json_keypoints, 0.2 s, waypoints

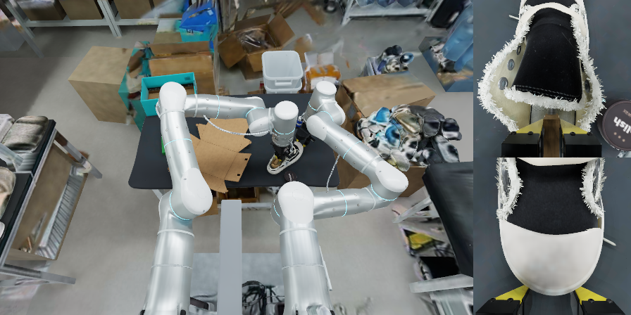R 753 -382 26, -9 11 -99, 75 66 0, 37. L 614 -229 80, 4 -5 -100, -74 -67 1, 14. Camera -117 -18 1266, 53 2 -85, 0 -100 -2
{"right": {"points": [763.9, -394.8, 145.0, 731.8, -400.8, 26.1, 774.2, -363.1, 26.3]}, "left": {"points": [609.5, -222.4, 200.0, 601.9, -240.2, 80.3, 627.0, -217.5, 80.1]}}

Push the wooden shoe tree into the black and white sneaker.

{"right": {"points": [764.8, -395.6, 146.1, 732.9, -401.4, 27.2, 774.7, -364.1, 27.4]}, "left": {"points": [605.6, -216.2, 190.9, 605.3, -231.5, 71.5, 620.1, -218.1, 71.4]}}
